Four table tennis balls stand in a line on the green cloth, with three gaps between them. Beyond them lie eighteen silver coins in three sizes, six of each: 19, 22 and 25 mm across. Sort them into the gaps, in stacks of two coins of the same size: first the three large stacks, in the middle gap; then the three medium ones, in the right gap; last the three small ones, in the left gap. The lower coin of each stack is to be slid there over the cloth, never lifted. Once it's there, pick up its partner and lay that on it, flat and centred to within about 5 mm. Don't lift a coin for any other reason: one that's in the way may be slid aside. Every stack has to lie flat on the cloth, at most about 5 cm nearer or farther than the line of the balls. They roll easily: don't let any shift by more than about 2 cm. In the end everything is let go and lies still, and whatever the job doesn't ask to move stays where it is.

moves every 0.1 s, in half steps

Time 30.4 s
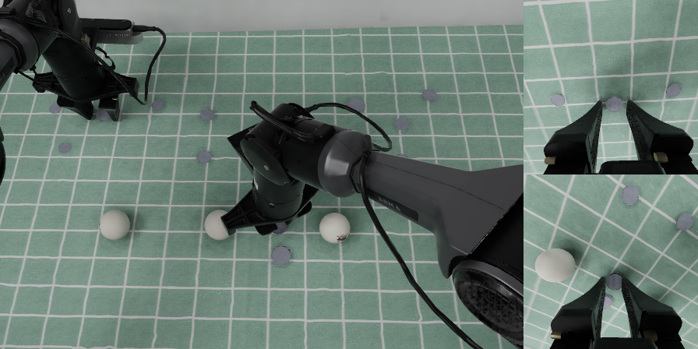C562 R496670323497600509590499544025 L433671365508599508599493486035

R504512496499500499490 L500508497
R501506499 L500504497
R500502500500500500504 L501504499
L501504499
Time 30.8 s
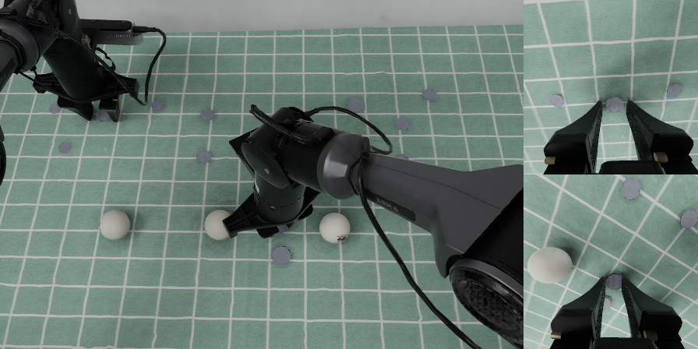C562 R497672323497600508590499544025 L433671365508599508599493486035

R500500500500500500490
hold
R500498500500500500504
R500498500500500500514 L499502499500498500485
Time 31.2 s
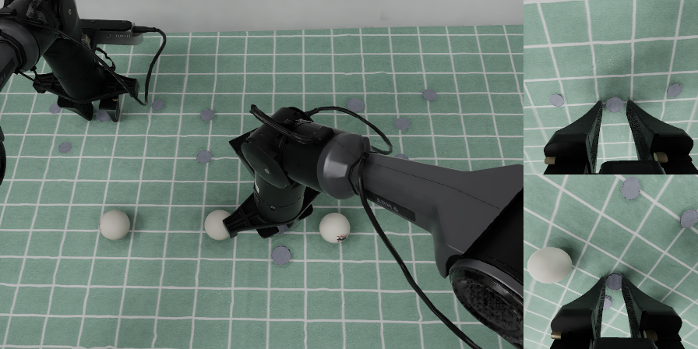C562 R497672323497600508590499544027 L433671365508599508599493486031

R500500500500500500512 L500502500500498500485
R500500500500500500506 L499502499500500500493
L497502497499500501495
L499502499499500501495
L499502499499500501495
L499502499499500501505
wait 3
R500484500 L506500494
R501472501 L511498492500502500500
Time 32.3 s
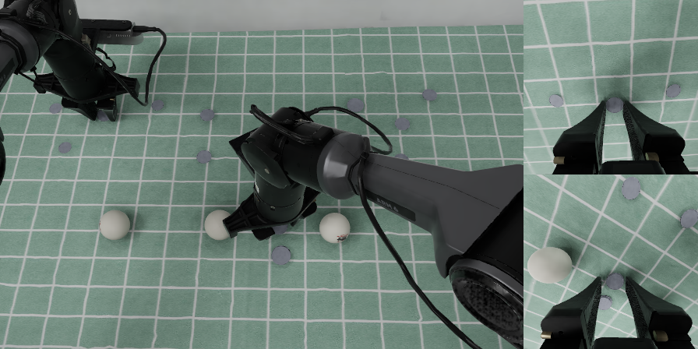C562 R497672323497600508590499544036 L433671365508599509599493486025

R510460513500502500500 L527498479500504500500
R517446526501504501500 L547498468499508499500
R526440541506508503500 L563498458497510500500
R540438556506510503500 L570498454499512499500
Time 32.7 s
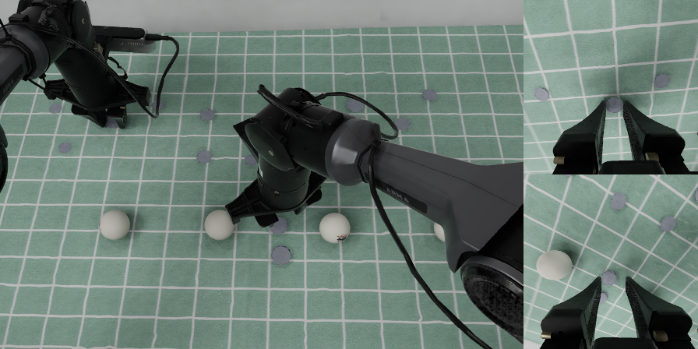C562 R498667325498600508591499542036 L437671362508599508598493483025

R533454546504508501500 L554494464499508499500
R537462550504508501500 L547496468500508500500
R543466556506508503500 L547500468501508499500
R547468563506508503500 L549500467501508499500
